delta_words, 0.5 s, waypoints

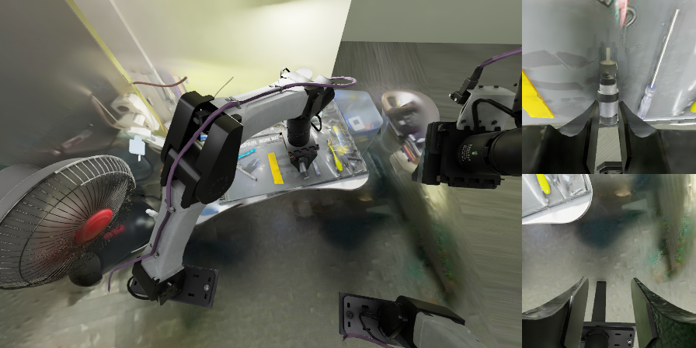R 297 381 171, 6 88 48, 99 -1 -12, 45. L 79 547 290, 8 100 -1, 97 -7 21, 20. Camera 564, -7 90 44, 100 8 0

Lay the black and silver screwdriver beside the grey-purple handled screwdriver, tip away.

R right 0 tipaway 0 L right 6 down 4 away 5 tipaway 1 cw 1 tipright 1 close 20
